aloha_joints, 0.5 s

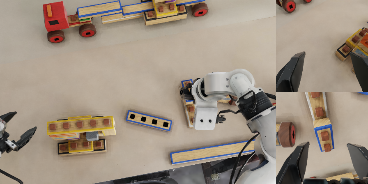R joints -85 -63 71 23 -21 -60 58, 326 -156 90, 24 9 -97, 9 99 12, 55. L joints -48 107 -77 9 -86 -16 -48, 287 281 120, 65 -56 -51, -65 -76 0, 62. Camera 70 17 929, 31 -3 -95, -10 -100 0
[-0.835, 1.860, -1.348, 0.151, -1.505, -0.281, -0.842, 0.77, -1.491, -1.104, 1.241, 0.400, -0.365, -1.053, 1.005, 0.68]

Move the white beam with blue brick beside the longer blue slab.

[-0.835, 1.860, -1.348, 0.151, -1.505, -0.281, -0.842, 0.77, -1.518, -1.035, 1.247, 0.429, -0.535, -1.169, 0.963, 0.69]
